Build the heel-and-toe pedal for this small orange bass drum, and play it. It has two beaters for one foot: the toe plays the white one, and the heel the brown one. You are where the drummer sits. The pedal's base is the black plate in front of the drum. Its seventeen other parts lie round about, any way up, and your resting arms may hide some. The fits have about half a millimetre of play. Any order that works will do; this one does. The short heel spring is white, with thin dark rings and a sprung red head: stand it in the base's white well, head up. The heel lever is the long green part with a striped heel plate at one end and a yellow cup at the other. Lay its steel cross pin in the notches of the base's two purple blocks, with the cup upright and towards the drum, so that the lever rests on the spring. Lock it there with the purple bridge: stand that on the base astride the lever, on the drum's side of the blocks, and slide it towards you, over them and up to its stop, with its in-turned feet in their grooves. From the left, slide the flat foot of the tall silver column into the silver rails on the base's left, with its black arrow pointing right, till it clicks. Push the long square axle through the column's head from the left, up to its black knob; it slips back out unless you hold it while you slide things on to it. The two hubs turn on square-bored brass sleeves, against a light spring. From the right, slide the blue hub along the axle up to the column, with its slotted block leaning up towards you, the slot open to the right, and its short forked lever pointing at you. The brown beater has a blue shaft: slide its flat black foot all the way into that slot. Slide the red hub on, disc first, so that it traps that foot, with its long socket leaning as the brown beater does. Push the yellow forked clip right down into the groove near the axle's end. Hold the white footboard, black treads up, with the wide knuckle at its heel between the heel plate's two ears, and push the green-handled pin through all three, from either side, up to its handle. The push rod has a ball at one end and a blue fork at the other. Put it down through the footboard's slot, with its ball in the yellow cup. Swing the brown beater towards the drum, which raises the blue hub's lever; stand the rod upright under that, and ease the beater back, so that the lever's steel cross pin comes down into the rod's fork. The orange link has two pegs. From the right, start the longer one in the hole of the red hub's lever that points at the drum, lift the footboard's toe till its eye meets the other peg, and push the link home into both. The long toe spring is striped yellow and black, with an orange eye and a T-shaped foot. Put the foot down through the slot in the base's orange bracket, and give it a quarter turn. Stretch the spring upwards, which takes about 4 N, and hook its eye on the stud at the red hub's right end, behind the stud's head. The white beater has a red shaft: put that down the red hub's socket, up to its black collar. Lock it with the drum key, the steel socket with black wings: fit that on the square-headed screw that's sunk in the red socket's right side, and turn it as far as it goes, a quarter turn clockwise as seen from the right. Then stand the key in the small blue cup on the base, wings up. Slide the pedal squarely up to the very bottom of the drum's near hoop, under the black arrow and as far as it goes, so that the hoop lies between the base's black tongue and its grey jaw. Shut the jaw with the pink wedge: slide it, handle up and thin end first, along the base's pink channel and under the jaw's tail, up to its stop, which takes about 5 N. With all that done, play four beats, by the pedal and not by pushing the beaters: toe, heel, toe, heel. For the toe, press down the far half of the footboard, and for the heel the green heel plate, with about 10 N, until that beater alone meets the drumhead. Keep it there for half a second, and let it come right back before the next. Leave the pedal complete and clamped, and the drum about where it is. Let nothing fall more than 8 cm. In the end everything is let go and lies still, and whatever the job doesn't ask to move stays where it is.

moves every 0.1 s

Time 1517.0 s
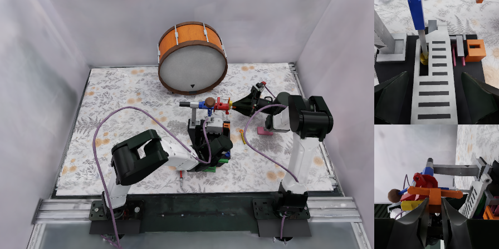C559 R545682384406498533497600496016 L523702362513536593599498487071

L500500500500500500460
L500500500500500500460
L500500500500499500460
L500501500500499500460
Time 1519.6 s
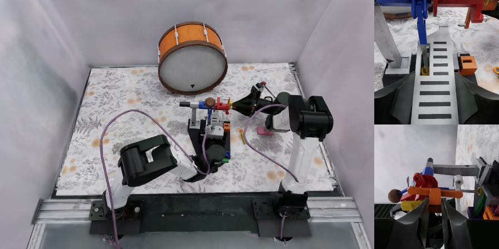C559 R545682384406498533497600496016 L523693361513510599599499487054

L501497498
L502498498
L501499499
hold
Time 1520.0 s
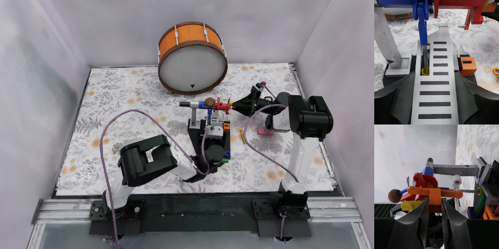C559 R545682384406498533497600496016 L523693361513509599599499487054

hold
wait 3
L500498500501500500490
L500498499502501500490
L500498499
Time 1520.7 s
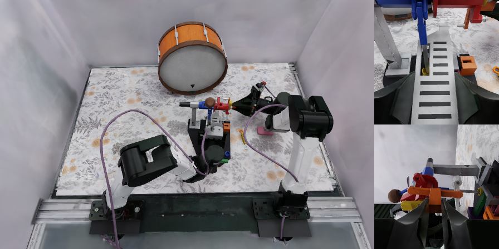C559 R545682384406498533497600496016 L523693361514509599599499486054

hold
hold
hold
hold
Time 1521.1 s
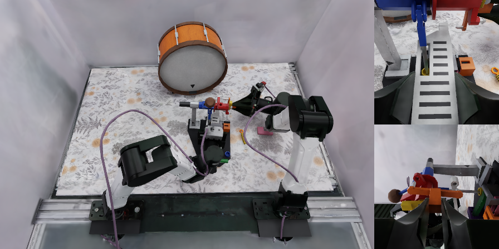C559 R545682384406498533497600496016 L523692361515508599599499485054

hold
hold
hold
R497501500498499501490
R495502499495499501490
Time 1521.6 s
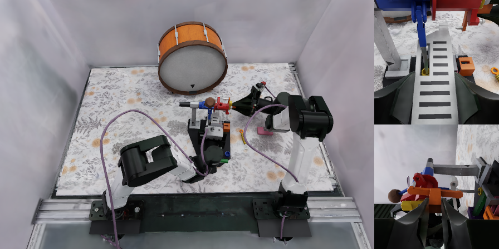C559 R545682384406498533497600496016 L523692361515508599599499485054

R493501500495499501490
R491501500496499501490
R491500500497499501490
R492500500
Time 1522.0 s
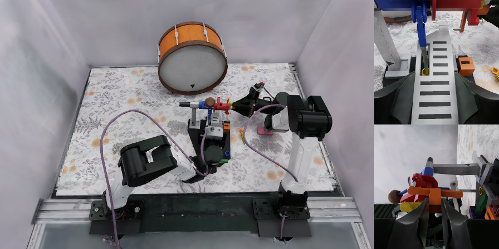C559 R544683384405498532496600493016 L523692361515508599599499485054

R495500501
R496500502
R497500502
R497501502
R497501502
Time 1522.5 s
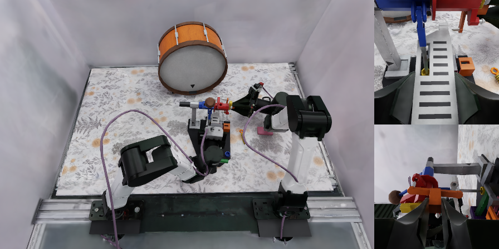C559 R543683383405498532496600492016 L523692361515508599599499485054

R498501502
R499500502
hold
hold
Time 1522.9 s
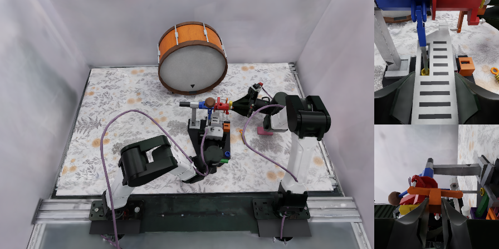C559 R543683384405498532495600492016 L523692361515508599599499485054

hold
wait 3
L498501501499498500490
L496501501499496500490
L496501501499497500490
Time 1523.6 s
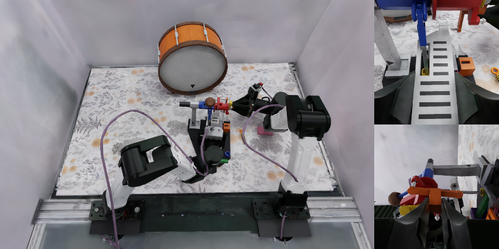C559 R543683384405498532495600491016 L523693361515508599599499485054

L497501500499497500490
L497501501
L498501500
L498501501
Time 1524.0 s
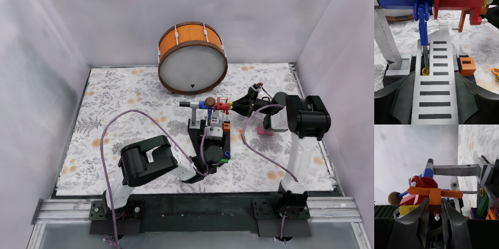C559 R543683384405498532495600491016 L523693361514508599599498486054

hold
hold
hold
hold
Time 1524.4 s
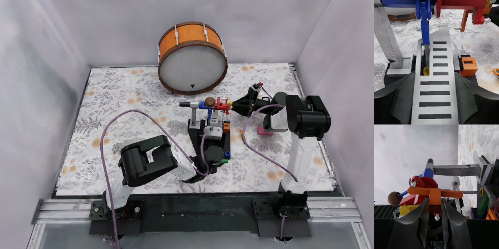C559 R543683384405498532495600491016 L522693361512508599599499488054

hold
hold
hold
hold
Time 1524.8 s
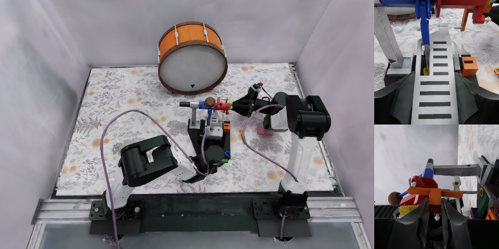C559 R542683384405498532495599491016 L523693361512509599599499488054

R499499499
R498499500
R497499500
R496499500
R494499500
R493499501
R493499501
R494498501
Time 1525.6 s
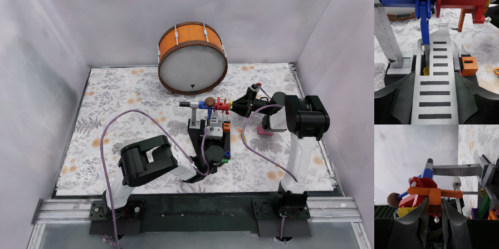C559 R541683384405499532495599490016 L522693361512509599599499488054

R494498502
R495498502
R494498502
R494498502
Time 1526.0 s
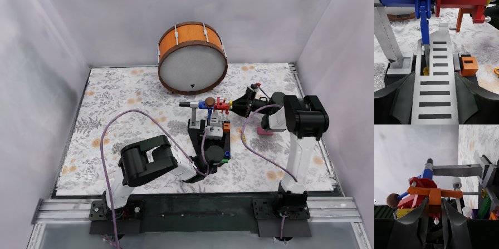C559 R540683384405499531495599490016 L522693361512509599599499488054

R495498502
R496498502
R497498502
R497498502
R497498502
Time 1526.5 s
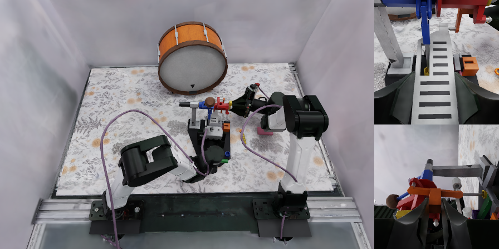C559 R539683384405499532495599490016 L522693361512509599599499488054

R498498502
R498498502
R499498501
R499498501
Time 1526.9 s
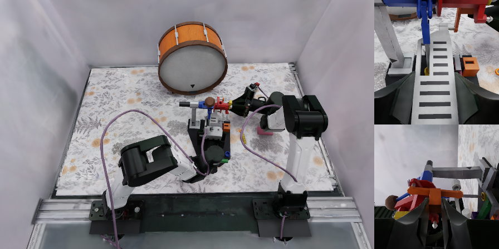C559 R539683384405499532495599491016 L522693361511509599599499489054

R500498500
R501498499
R501498499
R501498499
R501498499
R502499499
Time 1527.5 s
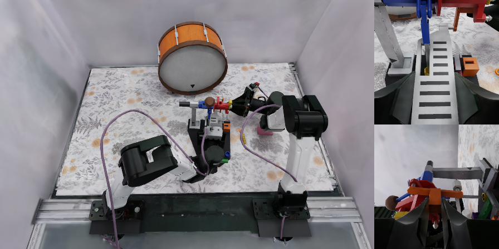C559 R538683385405499533495600491016 L522693361511509599599499489054

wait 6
R499499499
R496499499
R493499500
R492499500
R491499500
R490499501
R489499501
R488499501
R488499501
R489499500
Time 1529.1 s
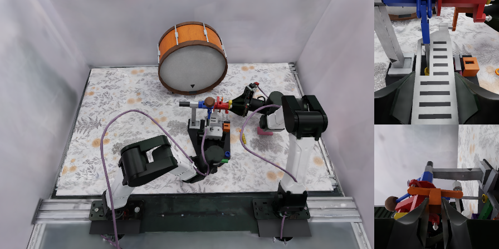C559 R538683385406498533496600492016 L522693361511509599599499489054

R490499500
R490499500
R490499500
R490499500
R491499500
R495500500
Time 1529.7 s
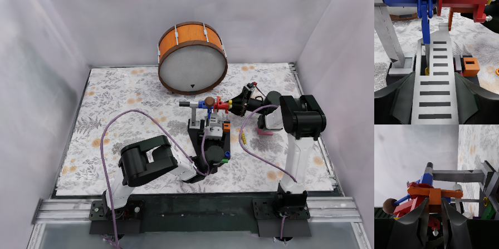C559 R536683385406498533496600492016 L522693361511508599599499489054

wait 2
R499500500
R500500501499500500490 L501500500
R500500501499500500514 L501500500500501500517
R500500500500501500510 L501500500500501500517
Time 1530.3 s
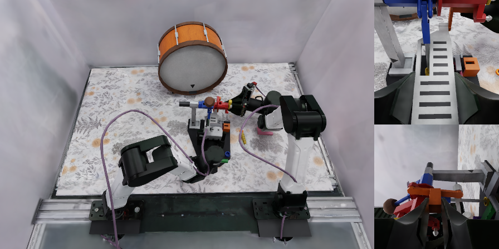C559 R535683385405499533496600491021 L522693361512508599599499488061

R500500500500501500509 L501500500500501500517
R504500501 L497500500
R507500501 L495500501
R507500501 L495500501500497501500
R506499500 L495501500
R504500500 L496500500
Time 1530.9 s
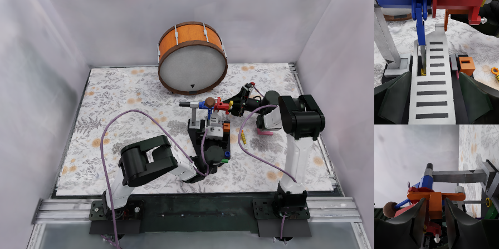C559 R534683385405499532495599490026 L523693361514508599599498486071

R503500499 L496501500
R501501498 L496501500
R500501498 L497501500
R500501498 L497501500
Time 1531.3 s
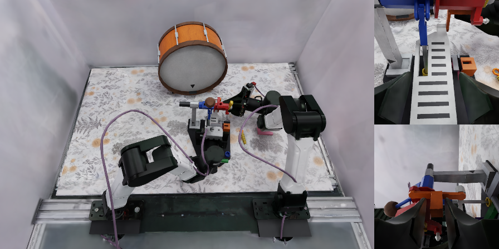C559 R535682385406499533495599490026 L523693361513508599599498487071

hold
hold
hold
hold
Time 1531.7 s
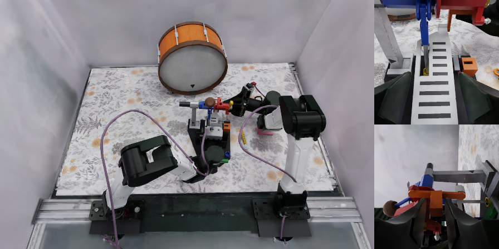C559 R535682385406499533496600492026 L523693361512508599599499488071

hold
R503501500 L500500497
R505501501499501500500 L499499493
R508501500 L498498485
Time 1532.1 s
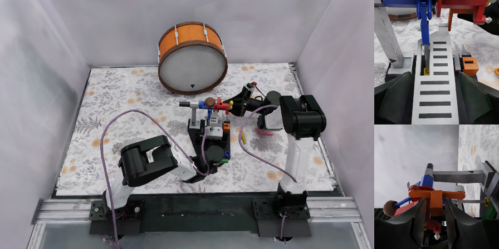C559 R535683385406499534495600492026 L522693360511508599599499489071

R510501498 L496498479
R512500496 L493493474
R513500494 L490489474
R517498491 L478482489498499500471
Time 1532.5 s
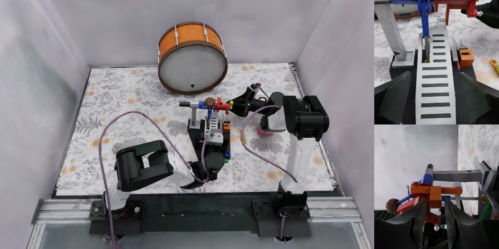C559 R540683385407499536495600491026 L521690353513508599599501487067

R519497489499499500500 L470477503496498500471
R514497490 L475485507496499500479
R513491489498500499500 L475498520493499501500
R511486488497501498500 L476515528491501504500
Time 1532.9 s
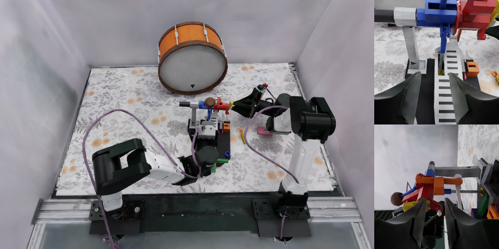C559 R545681383408499539496600492026 L514681356509510599600498491042

R511486486496501497500 L477523529489502506500
R512484480495503496513 L476522530488502504500
R514487475492506494513 L479519527488503502500
R514493465488507493510 L484516521490504500500
